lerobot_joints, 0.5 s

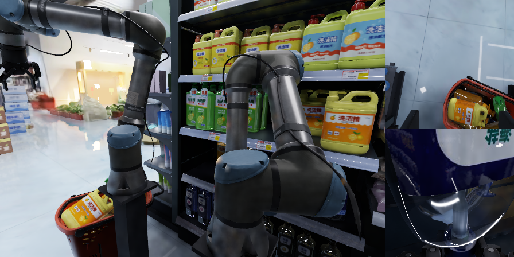R joints -61 -138 -144 -56 -81 -4, 536 -138 220, 89 32 34, -33 94 0, 36. L joints 50 -75 -100 -85 73 41, -184 667 530, 7 36 -93, 99 10 12, 88. Camera -396 -396 538, 77 60 -21, 61 -79 0
{"right_j1.pos": -61.3, "right_j2.pos": -138.2, "right_j3.pos": -144.2, "right_j4.pos": -55.9, "right_j5.pos": -80.8, "right_j6.pos": -3.6, "right_grip.pos": 41, "left_j1.pos": 50.0, "left_j2.pos": -74.9, "left_j3.pos": -100.1, "left_j4.pos": -84.9, "left_j5.pos": 73.0, "left_j6.pos": 41.0, "left_grip.pos": 100}

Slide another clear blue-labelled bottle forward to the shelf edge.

{"right_j1.pos": -63.7, "right_j2.pos": -138.7, "right_j3.pos": -144.5, "right_j4.pos": -55.7, "right_j5.pos": -86.1, "right_j6.pos": -1.3, "right_grip.pos": 0, "left_j1.pos": 50.0, "left_j2.pos": -74.9, "left_j3.pos": -100.1, "left_j4.pos": -84.9, "left_j5.pos": 73.0, "left_j6.pos": 41.0, "left_grip.pos": 100}
